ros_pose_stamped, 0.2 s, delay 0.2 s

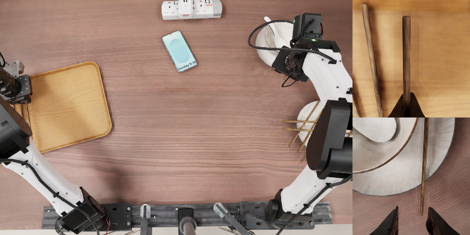R 423 -312 76, 31 -15 -94, -51 -86 -3, 23. L 353 493 16, -2 -3 -100, 28 -96 2, 3. Camera 16 18 889, 30 1 -95, -1 -100 -1
right_pose: {position: {x: 0.4232, y: -0.3120, z: 0.0761}, orientation: {x: 0.948, y: -0.265, z: 0.173, w: 0.032}}
right_gripper: {position: 0.0227}
left_pose: {position: {x: 0.3531, y: 0.4925, z: 0.0162}, orientation: {x: 0.990, y: 0.140, z: -0.013, w: 0.012}}
left_gripper: {position: 0.0033}

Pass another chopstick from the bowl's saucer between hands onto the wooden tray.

right_pose: {position: {x: 0.4137, y: -0.3197, z: 0.0633}, orientation: {x: 0.949, y: -0.269, z: 0.157, w: 0.044}}
right_gripper: {position: 0.0238}
left_pose: {position: {x: 0.3502, y: 0.4967, z: 0.0152}, orientation: {x: 0.990, y: 0.139, z: -0.015, w: 0.008}}
left_gripper: {position: 0.0000}
